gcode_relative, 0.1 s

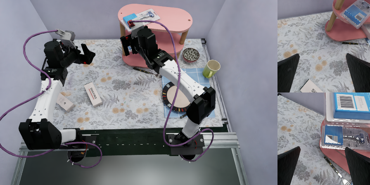R 432 -2 329, 86 44 -26, 47 -88 9, 86. L 397 235 290, 87 -42 -26, -37 -90 21, 91. Camera -186 -13 970, 46 -3 -89, -2 -100 2

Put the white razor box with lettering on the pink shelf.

T1 G91 G1 X-13.2 Y13.9 Z-21.0 A0.1 B0.7 C0.0 S85.7
